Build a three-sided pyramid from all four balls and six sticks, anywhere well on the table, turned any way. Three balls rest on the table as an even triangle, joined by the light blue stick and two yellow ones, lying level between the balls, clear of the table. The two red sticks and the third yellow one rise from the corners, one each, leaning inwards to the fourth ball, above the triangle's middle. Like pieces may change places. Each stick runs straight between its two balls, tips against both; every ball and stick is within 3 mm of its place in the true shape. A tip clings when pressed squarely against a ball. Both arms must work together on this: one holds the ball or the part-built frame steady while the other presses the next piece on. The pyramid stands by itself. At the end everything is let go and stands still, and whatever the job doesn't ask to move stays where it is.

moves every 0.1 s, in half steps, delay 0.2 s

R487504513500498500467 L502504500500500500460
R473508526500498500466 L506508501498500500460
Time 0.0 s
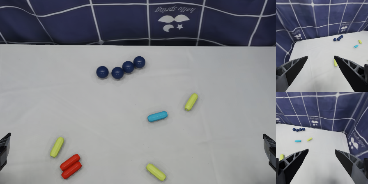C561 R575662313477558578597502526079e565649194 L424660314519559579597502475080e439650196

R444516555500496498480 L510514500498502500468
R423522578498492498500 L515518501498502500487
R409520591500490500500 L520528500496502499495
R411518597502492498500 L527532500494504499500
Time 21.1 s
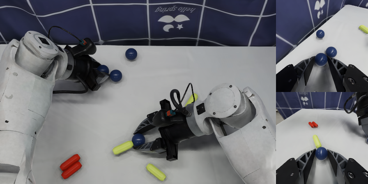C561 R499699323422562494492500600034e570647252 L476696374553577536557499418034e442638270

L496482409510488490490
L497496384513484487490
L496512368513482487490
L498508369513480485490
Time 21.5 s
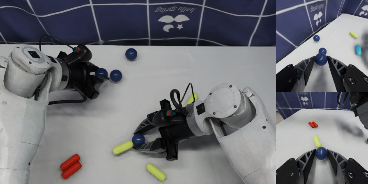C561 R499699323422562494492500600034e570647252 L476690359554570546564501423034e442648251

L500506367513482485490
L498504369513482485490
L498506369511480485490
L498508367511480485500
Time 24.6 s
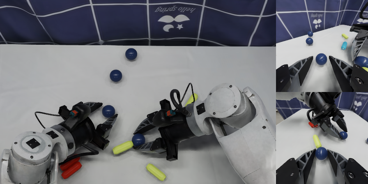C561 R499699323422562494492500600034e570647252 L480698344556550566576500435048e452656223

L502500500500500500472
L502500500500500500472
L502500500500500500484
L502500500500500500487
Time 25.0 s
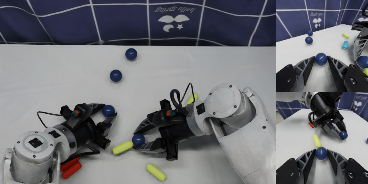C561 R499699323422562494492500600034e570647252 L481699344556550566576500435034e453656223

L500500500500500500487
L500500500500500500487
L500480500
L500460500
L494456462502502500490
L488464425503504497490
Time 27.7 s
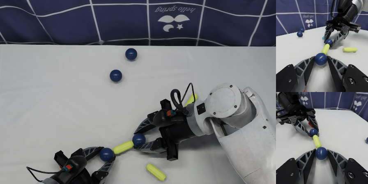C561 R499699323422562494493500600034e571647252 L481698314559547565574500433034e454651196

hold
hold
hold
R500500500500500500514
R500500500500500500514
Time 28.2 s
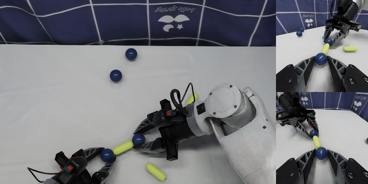C561 R499699323422562494493500600034e571647252 L481699314559547565574500433034e454651196

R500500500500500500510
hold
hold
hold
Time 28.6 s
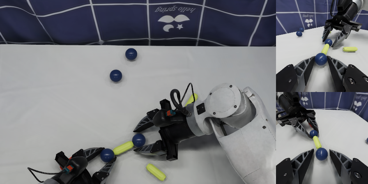C561 R499699323422562494493500600047e571647252 L481699314559547565574500433034e454651196

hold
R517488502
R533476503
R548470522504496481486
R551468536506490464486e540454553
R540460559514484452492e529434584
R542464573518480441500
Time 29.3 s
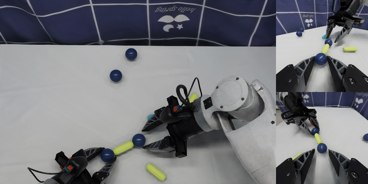C561 R505694325430571490488502599034e574643257 L481699314559547565574500433034e454651196

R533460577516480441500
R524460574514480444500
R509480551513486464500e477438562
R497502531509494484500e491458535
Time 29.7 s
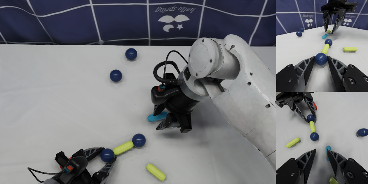C561 R514690337468594490474502596034e573631272 L481699314559547565574500433034e454651196

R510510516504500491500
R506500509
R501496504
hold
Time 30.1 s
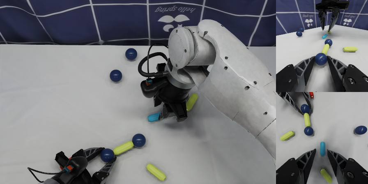C561 R514691340475597492471500596034e571625278 L481699314559547565574500433034e454651196

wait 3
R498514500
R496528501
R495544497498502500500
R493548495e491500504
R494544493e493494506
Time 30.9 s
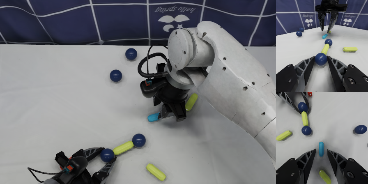C561 R513695341475597494472499596034e570625278 L481699314559547565574500433034e454651196

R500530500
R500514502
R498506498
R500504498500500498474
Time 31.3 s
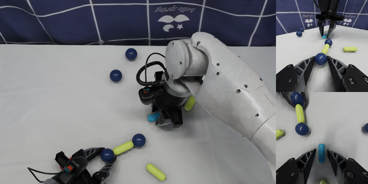C561 R512701341475597493472500596034e569625279 L481699314559547565574500433034e454651196

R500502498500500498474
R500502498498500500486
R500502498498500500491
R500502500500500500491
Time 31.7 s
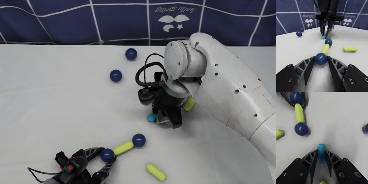C561 R512701341475597493472500596018e568625279 L481699314559547565574500433034e454651196

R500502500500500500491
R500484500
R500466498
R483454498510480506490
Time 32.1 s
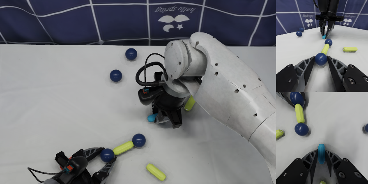C561 R512701340475597492472501596018e569625279 L481699314559547565574500433034e454651196

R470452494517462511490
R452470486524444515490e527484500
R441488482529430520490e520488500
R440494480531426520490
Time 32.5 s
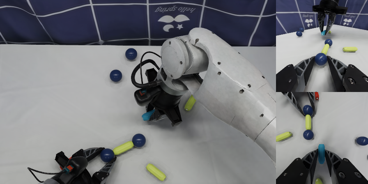C561 R505693338469595495449488585018e572624279 L481699314559547565574500433034e454651196

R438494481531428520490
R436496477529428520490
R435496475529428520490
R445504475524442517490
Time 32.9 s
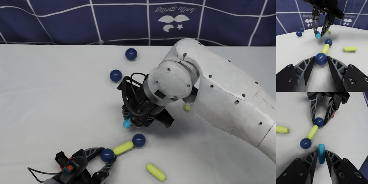C561 R491692334457590496417462540018e573623279 L481699314559547565574500433034e454651196

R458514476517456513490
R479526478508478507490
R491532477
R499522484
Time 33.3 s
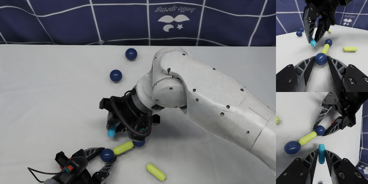C561 R482694329450586493413450505018e571624279 L481699314559547565574500433034e454651196

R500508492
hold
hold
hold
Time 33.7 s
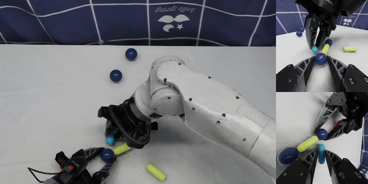C561 R482697328450586493413450506018e571626278 L481699314559547565574500433034e454651196

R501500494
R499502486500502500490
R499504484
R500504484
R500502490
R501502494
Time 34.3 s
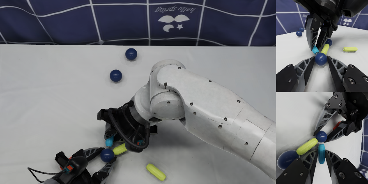C561 R482697325450586494414450507018e572626277 L481699314559547565574500433034e454651196

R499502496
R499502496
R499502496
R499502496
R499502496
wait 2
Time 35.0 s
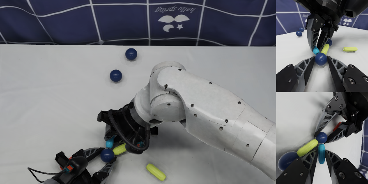C561 R482697325450586493414450506018e572626277 L481699314560547565574500433034e454651196

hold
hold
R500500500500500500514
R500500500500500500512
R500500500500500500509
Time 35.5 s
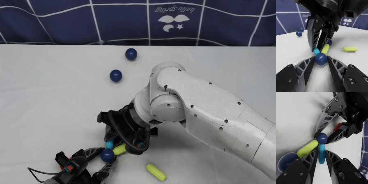C561 R482697325450586493413450506020e572626277 L481699314560547565574500433034e454651196

hold
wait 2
R511484502
R519470502
R526460525492520500500
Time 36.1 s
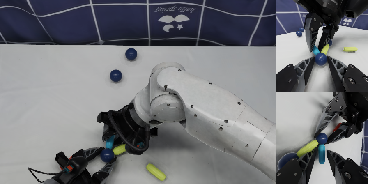C561 R482697324450586492413450506029e573626277 L481699314559547565574500433034e454651196

R527458541484540500500
R518472555474558502500
R512486563467570501500
R506494564464574502500
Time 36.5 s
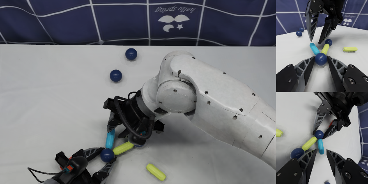C561 R486690330448585495419453535029e574625277 L481699314559547565574500433034e454651196

R499492560464574506500
R499494560466574512519
R499496560468574515519e474524491
R503498561472576521510e478532482
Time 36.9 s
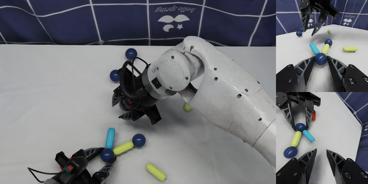C561 R487688343444583503455466583037e570626277 L481699314559547565574500433034e454651196

R498498556473574526500
R501502553476574530500
R502500555478574531500
R500504549481570533500
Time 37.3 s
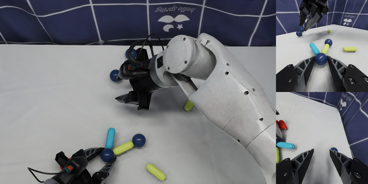C561 R488686358437574523513481597047e566632274 L481699314559547565574500433034e454651196

R498502548483568532500
R489516527488542521500
R479530509494516510500
R489522505497506503500
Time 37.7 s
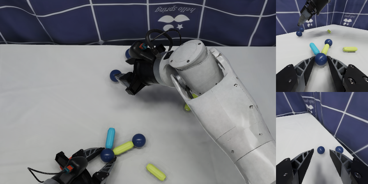C561 R489686368438565544556498583047e561639269 L481699314559547565574500433034e454651196

R497506503
hold
hold
hold
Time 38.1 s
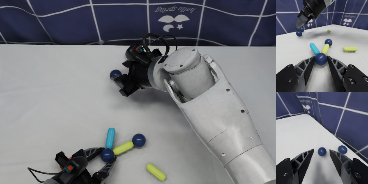C561 R488689369438565545558500581047e557640268 L481699314559547565574500433034e454651196

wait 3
R495512505
R490526510
R484536510
R482538510
R483532508
R485526507
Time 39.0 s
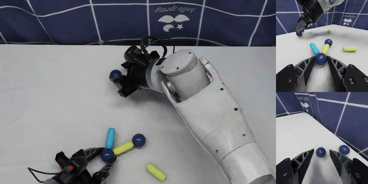C561 R485696371438564545559500581047e554639270 L481699314559547565574500433034e454651196

R491512504
R496504501
R498500500500498500473
R500500500500498500473
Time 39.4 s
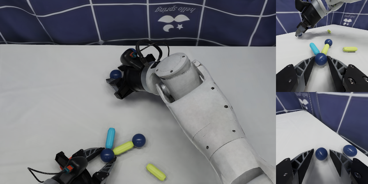C561 R484699372438564545559500581047e550637272 L481699314559547565574500433034e454651196

R500500500500500500485
R500500498502500500486
R500500498500500500486
R502504498500500500486
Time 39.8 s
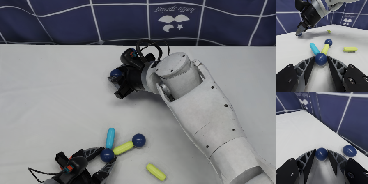C561 R483698372438564545558500581034e550637272 L481699314559547565574500433034e454651196

R502488500
R500468500
R500456480487512497490
R503456458474524495490
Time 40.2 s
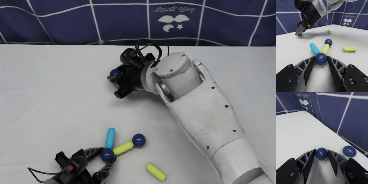C561 R483696372438564545558500581034e551638271 L481699314559547565574500433034e454651196

R497470431460536494490
R509498408447548491490
R484494436469528497490
R509504420454538486490e573446552
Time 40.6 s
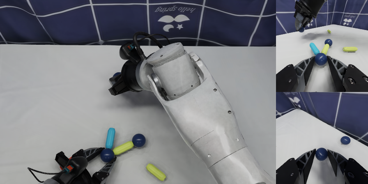C561 R483690361450576540575516564034e553641268 L481699314559547565574500433034e454651196

R522504397437554481490e540456542
R521516379430554479490e514474526
R518532359428550479490e501488512
R516544366438534481490e504492507
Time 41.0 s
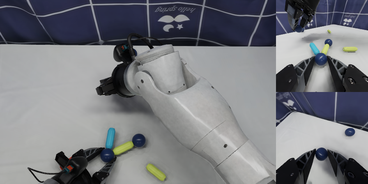C561 R482689356457582537586525544034e556638270 L481699314559547565574500433034e454651196

R511548383453520484490
R510534422473508488490
R489512468492500500490e517488511
R493500495e523478522
